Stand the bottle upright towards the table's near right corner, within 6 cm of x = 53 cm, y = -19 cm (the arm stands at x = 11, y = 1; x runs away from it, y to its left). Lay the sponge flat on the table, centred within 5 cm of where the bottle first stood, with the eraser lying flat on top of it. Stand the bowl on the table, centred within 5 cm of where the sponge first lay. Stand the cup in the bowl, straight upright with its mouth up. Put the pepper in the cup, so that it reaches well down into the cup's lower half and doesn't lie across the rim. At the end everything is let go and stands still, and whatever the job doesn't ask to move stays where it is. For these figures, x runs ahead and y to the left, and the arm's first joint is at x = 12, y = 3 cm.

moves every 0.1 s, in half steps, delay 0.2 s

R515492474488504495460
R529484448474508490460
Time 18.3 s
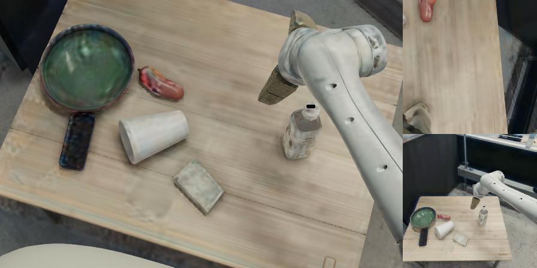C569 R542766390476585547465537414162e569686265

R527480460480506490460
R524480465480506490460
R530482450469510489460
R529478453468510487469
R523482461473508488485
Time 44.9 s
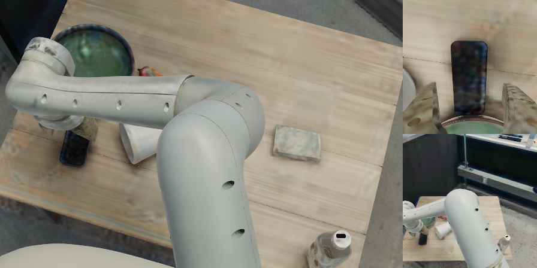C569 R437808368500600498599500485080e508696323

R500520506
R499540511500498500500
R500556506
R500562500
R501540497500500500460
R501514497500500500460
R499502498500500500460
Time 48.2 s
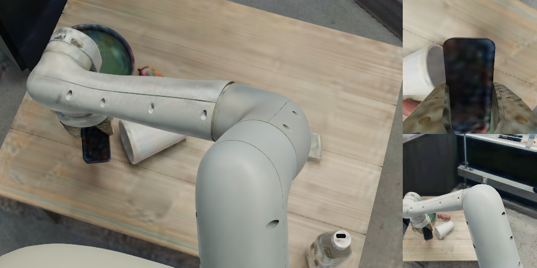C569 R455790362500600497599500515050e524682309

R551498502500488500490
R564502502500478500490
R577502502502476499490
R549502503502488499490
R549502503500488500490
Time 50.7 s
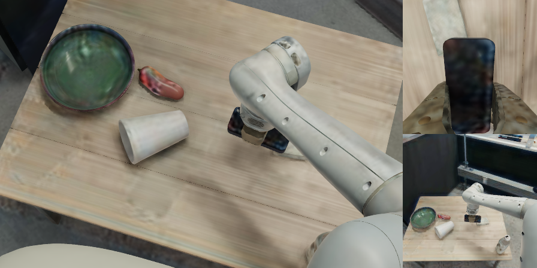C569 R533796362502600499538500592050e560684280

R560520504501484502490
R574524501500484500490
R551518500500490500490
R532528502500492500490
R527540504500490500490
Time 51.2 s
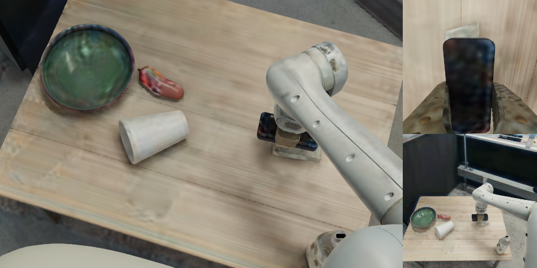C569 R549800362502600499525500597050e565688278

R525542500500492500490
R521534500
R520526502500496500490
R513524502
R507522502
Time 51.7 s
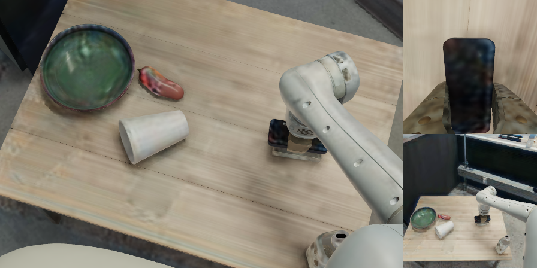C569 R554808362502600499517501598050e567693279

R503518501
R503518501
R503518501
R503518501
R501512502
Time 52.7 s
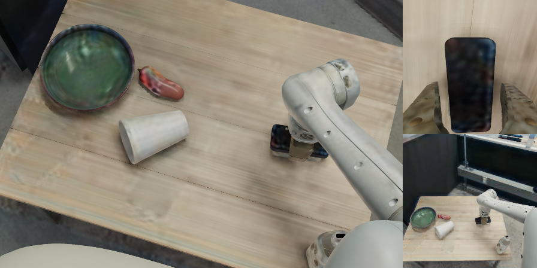C569 R555813362502600500517500598080e568695280

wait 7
R480466502501506502500
R459432503500512506500
R444432508501522510462
R437454508502530512462
R459478503500518506476
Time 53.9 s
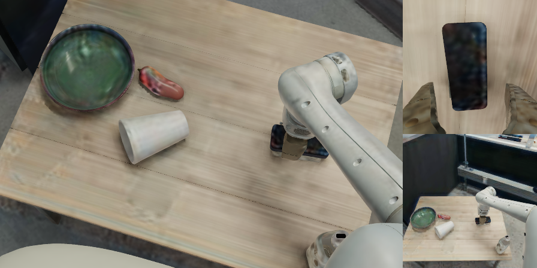C569 R548804363498600500528501596072e567692279

R457482503501518508495
R442480504500530513500
R436476504501534515500
R441478505501534515500
R442480504501534515500
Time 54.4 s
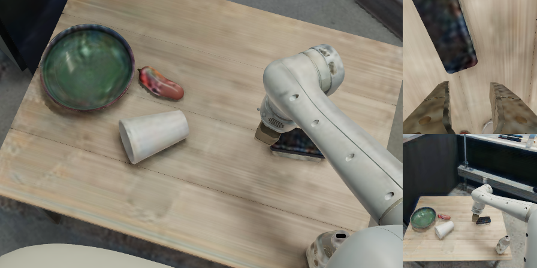C569 R535799364488599501549505587049e565690278

R442482504501532515500
R444484503501532515500
R446484503501534515500
R448484500501534515500
R448484502500534513500
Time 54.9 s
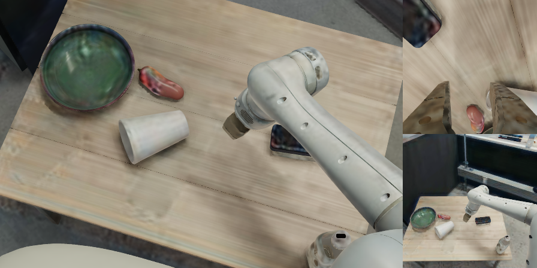C569 R520795366476597507573513567049e565688276

R450484502500534513500
R448484502501532515500
R450486502501532515500
R452486501501534515500
R452484501500532513500
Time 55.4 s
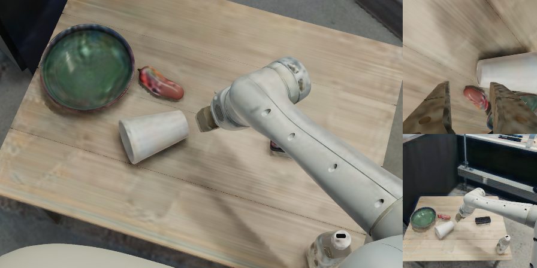C569 R506791368466592517589526536049e564685274

R453484503500532513500
R451486503501532515500
R448486500501532515500
R448486500500532513500
R446484503502532512500
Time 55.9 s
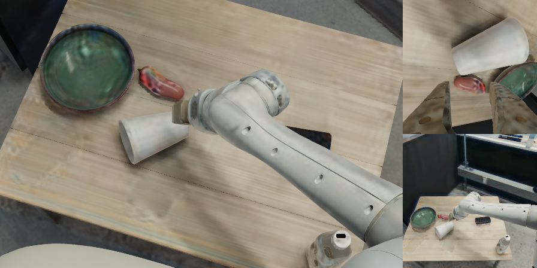C569 R494788370461587529592539505049e562682273

R446486503502532512500
R446486501500530513500
R444488501500530513500
R444488501502532512500
R441490498502530514500
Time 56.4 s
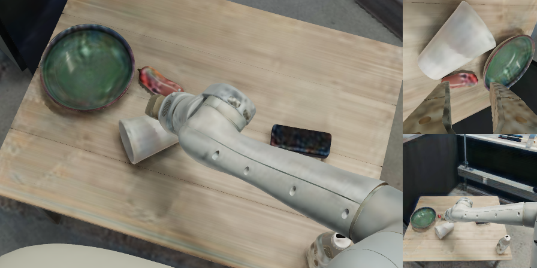C569 R483785371462583541584550478049e558678275

R439490499502530514500e486508521
R437494500500532513500
R434498498499530515500
R432502499501530515500
R435508500500532513500
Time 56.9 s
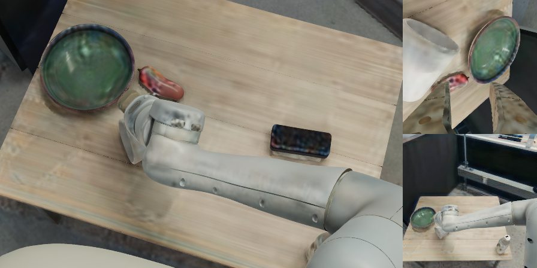C569 R470782373467578554565560453049e553678280

R432520497499530515500
R434532498499530515500
R444546497498530513500
R451550497500524513500
R463542497499516509500
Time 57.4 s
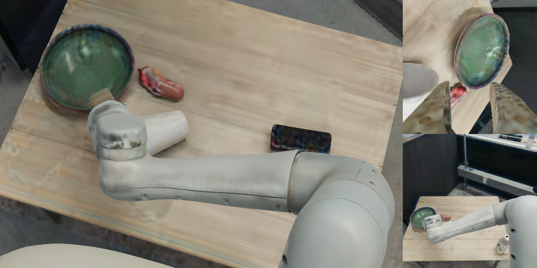C569 R457786374476574563538567436049e548688294

R479538499498512507500
R487530504499510504500
R490528503499508504500
R491522505499508504500
R495520504499506503500
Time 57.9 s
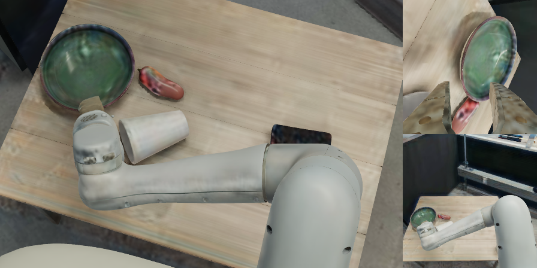C569 R451795375480572566524569432049e543699304

R495516504501504502500
R497514503501506502500
R497516503
R495514504501504502500
R499508503
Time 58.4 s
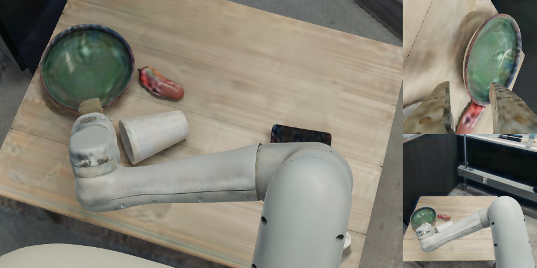C569 R450800376482572567518569430049e542704308

R498504501
hold
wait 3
R497520516
R493538530
R490550533
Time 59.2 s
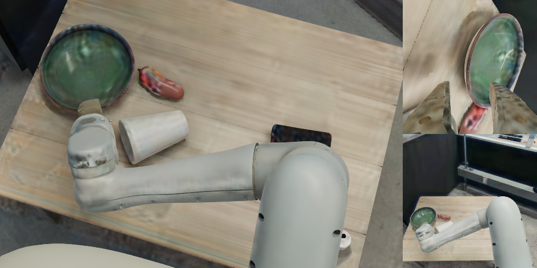C569 R450802378483571568516570431049e540707310

R488550533
R490550535
R490550533
R494532519
R495514504497500499460
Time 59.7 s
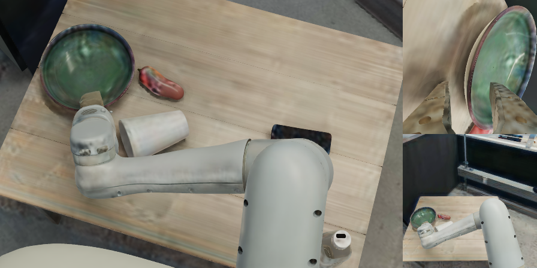C569 R448812386483571568516570431049e537714315

R500514494497500499460
R499506496500500500467
R499502498500500500486
R501500497498500501494
R499500498498500501494
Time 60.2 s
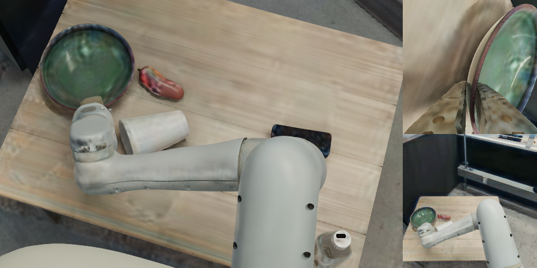C569 R447815388483571568516570430007e536717317

R499500498500498500494
R499478498
R499456498
R500442500
R499436503
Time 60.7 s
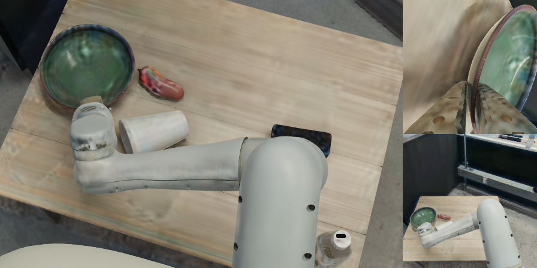C569 R447813387483572567516569430007e536715316

R497450505
R497474505
R499490503
R499490503
R499490503
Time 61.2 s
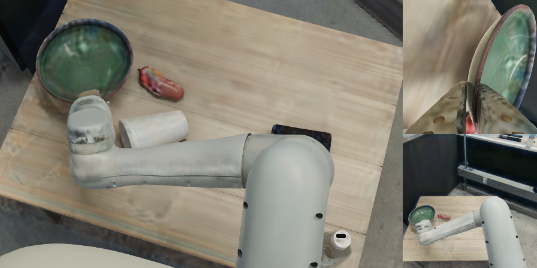C569 R448805387483572567517569430007e537709314

R497490503
R496492501
R498494501
R498496501
R499494503
R499494503
R499496503
R498496501
R498496501
R496496501
R496496501
R498496501
R499496503
R496496501
R498496501
R497496503
R497496503
R498496501
R508450491
R515406482
R538394467
R557410448
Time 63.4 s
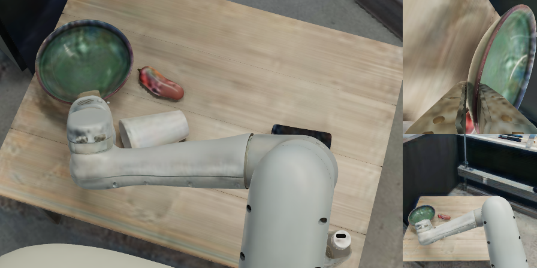C569 R448800385483573566517568429007e539706311

R564444444
R559462454
R552474452
R534482470
R534484470
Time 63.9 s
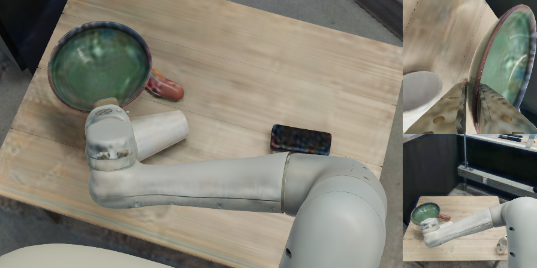C569 R461785372483572567517569430006e550692294

R540484455
R552482447
R538486469
R536488467
R540488455
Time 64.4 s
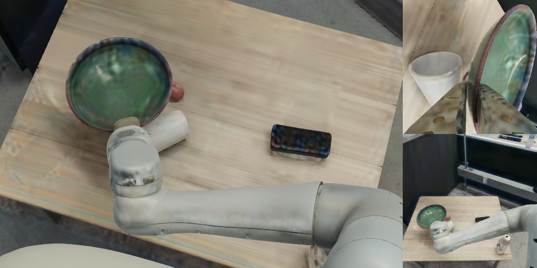C569 R472782361483572567517569430006e558685278

R553486449
R538488469
R536490467
R540490455
R554490447
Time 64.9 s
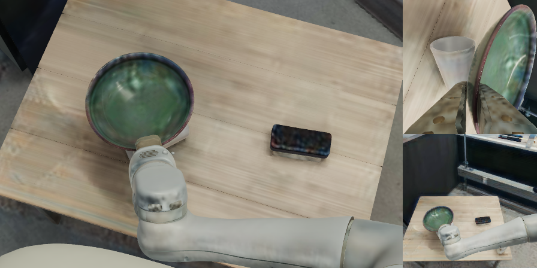C569 R481780352483572567517569430006e562680264

R539490466
R538492467
R541494457
R555498449
R539498466
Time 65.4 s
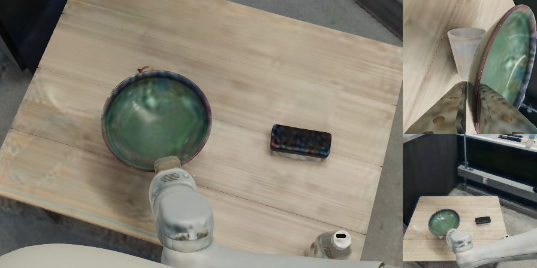C569 R490779340482572567517569430006e564675247

R537502465
R540506455
R555512449
R540508468
R535524472
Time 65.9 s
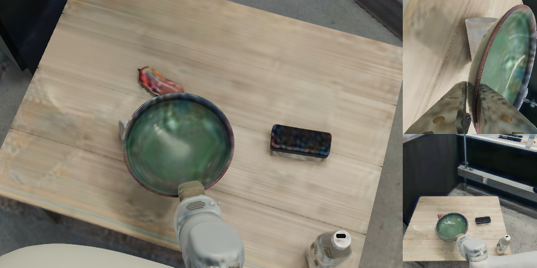C569 R502780328482572567517570430006e565671228

R532540469
R537554459
R523534474
R513542483
R511556488
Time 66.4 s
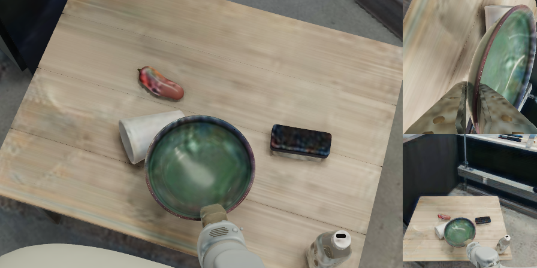C569 R510788321483572567517570430006e568675220

R510574480
R504550486
R499548492
R501548497
R499550496
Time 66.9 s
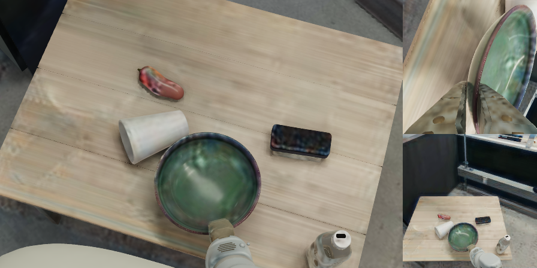C569 R513801317483572568517570431006e577689222

R497538499
R498530501
R498518501
R499514503
R499514504
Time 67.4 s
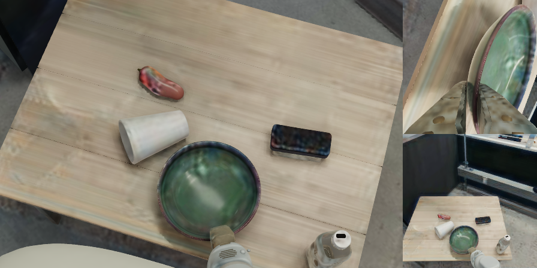C569 R513810316483572567517569430006e583700225

R497516503
R497514503
R497514503
R498516501
R499516498
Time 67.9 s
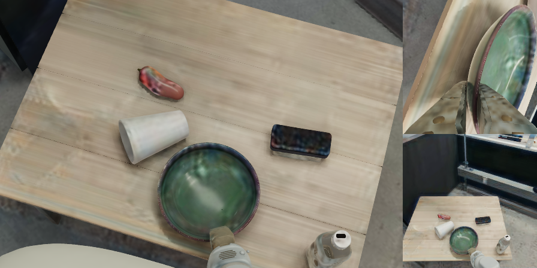C569 R513813317483571568517570431007e584704226

R499512496498502501537
R501508496498502501537
R497504497498500501526
R497504497498500501507
R498506494
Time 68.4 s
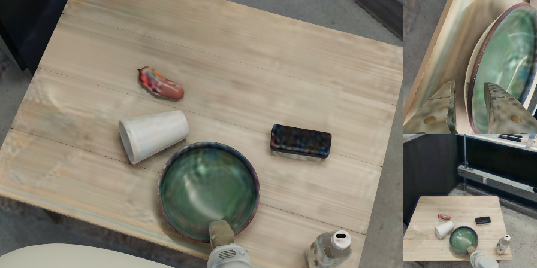C569 R513814318484571568517570431040e584704225

R498508494
R498508494
R498506494
R498506494
R498508494
R498508494
R498506494
R498506494
R498508494
R498508494
R498506494
R498506494
R498508494
R498508494
R498506494
R498506494
R498508494
R498508494
R498506494
R498506494
R498508494
R498508494
R498506494
R498506494
R498508494
R498508494
R498506494
R503468472
R508430447
R503408472489500491540
R494408502478498484540
R472430543480492483540
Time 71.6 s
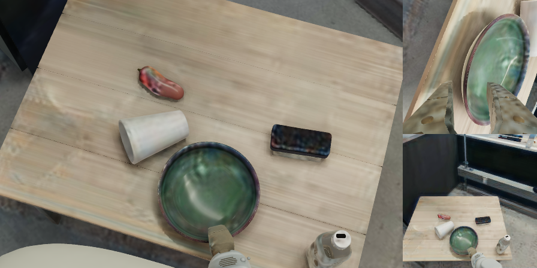C569 R513806311483574566516568428049e579693221

R468458563482492483539
R459478562481492485527
R457480562479494486511
R457484562477494487500
R460486557480494490500
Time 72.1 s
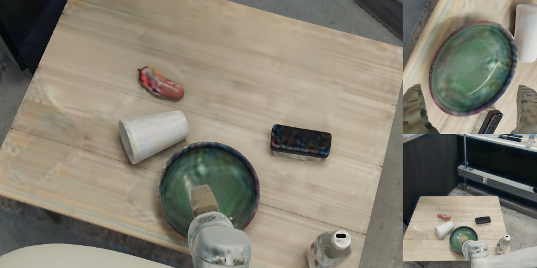C569 R507794321492587549526549417114e562668239

R459490555480494490500
R462490557477494487500
R461494548480496490500
R459496549478496490500
R460496553475496487500
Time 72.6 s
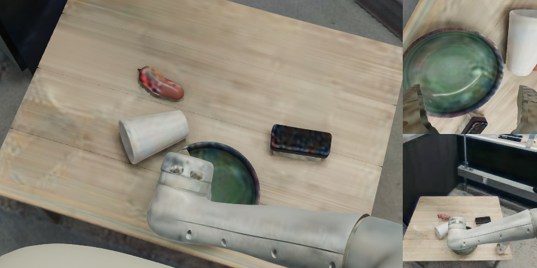C569 R499790336502595531535528411114e554668263

R461496548480496492500
R460498546479494492500
R465496553475496487500
R461500548480496490500
R459502547480496490500
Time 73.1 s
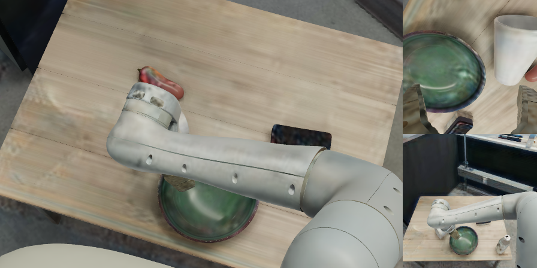C569 R492787349512599512539506408114e545674285

R462500552475496487500
R458502552477496488500
R458508552480496490500e407516576
R458512553480496490500e398514573
R461510555482496489500
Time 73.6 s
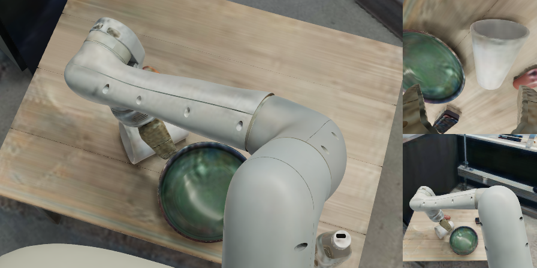C569 R483786362522597493541484410114e530682306

R467512536487496492500
R483528518490498495500e443510531
R492534509490498495500e449502523
R499532509494498494500
R496530506494498496500
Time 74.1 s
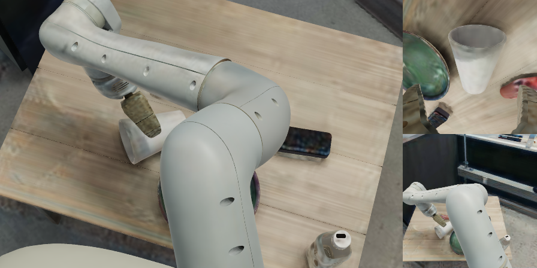C569 R477789371528594481542470414114e512685318

R497524505495500497500e464502514
R497520503495500497500e459492511
R499516504496498495500
R499516503
R498520501495500497500
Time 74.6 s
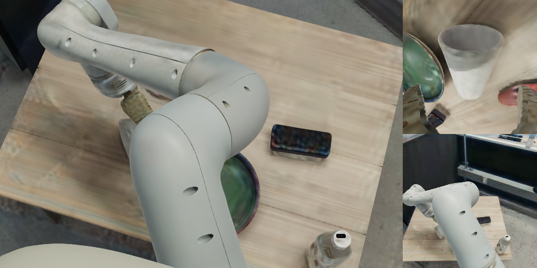C569 R476794373531592478542466416114e504686321

R499516503e462492506
R498512501e465488503
hold
hold
R503502497
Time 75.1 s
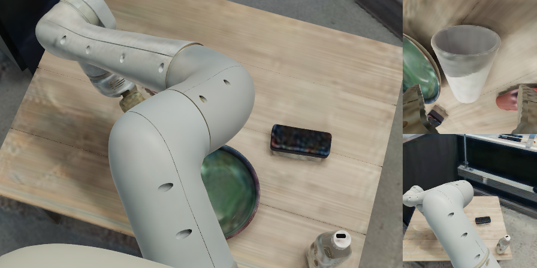C569 R476797374533592476542464417114e499687323

R501502497
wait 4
Re523520505
Re544542507
R501506497e544542507
R503506495
R501504497
hold
